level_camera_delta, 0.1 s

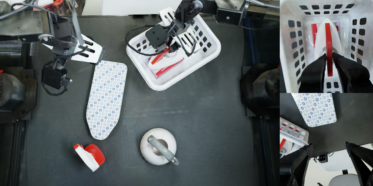R -150 581 228, 13 98 12, -92 8 39, 60. L 91 651 271, -23 96 -15, -54 0 84, 10. Camera 773, -1 98 19, 100 1 0

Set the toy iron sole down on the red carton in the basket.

R496499464493486500501 L501514501500501500490
